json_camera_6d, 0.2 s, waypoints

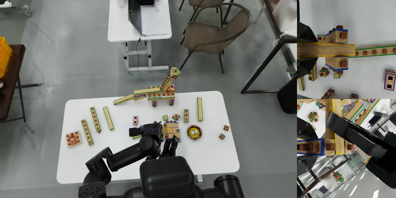R 142 230 1272, 31 -80 51, 64 -22 -74, 31. L 74 198 1303, 30 19 94, -8 -97 22, 31. Camera 1464, -1 -45 -89
{"right": {"position": [0.142, 0.230, 1.272], "rotation": [-0.707, -0.551, -0.443, 0.637, -0.224, -0.738], "gripper": 0.031}, "left": {"position": [0.074, 0.198, 1.303], "rotation": [-0.950, 0.144, 0.277, -0.083, -0.972, 0.220], "gripper": 0.031}}

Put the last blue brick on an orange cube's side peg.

{"right": {"position": [0.140, 0.219, 1.270], "rotation": [-0.703, -0.553, -0.447, 0.643, -0.226, -0.731], "gripper": 0.000}, "left": {"position": [0.075, 0.200, 1.303], "rotation": [-0.950, 0.144, 0.278, -0.082, -0.971, 0.222], "gripper": 0.000}}
